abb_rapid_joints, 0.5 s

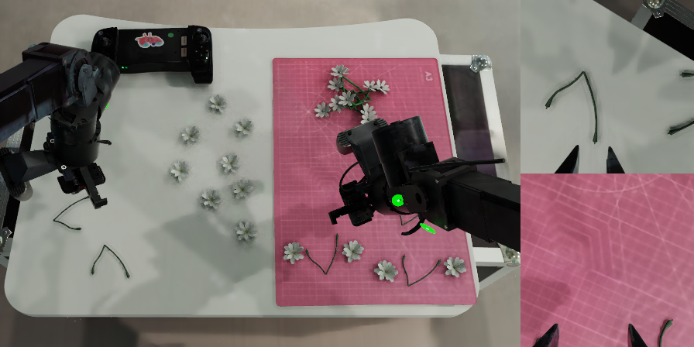R joints 18 96 45 -14 -1 -2, 326 -180 60, 36 15 -92, 38 -92 0, 42. L joints -12 123 87 -66 -15 -132, 349 263 58, -16 30 -94, 88 47 -1, 17. Camera 0 -4 845, 42 -2 -91, -2 -100 1
T_ROB_R: MoveAbsJ [17.9,96.4,45.0,-14.0,-1.2,-2.1], vmax, fine, tool0;
T_ROB_R: g_MoveTo 41.6;
T_ROB_L: MoveAbsJ [-12.0,123.2,86.6,-66.0,-14.7,-132.0], vmax, fine, tool0;
T_ROB_L: g_MoveTo 17.1;

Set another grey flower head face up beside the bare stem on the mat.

T_ROB_R: MoveAbsJ [34.9,112.1,69.0,-24.8,-0.2,-0.6], vmax, fine, tool0;
T_ROB_R: g_MoveTo 42.7;
T_ROB_L: g_MoveTo 18.1;
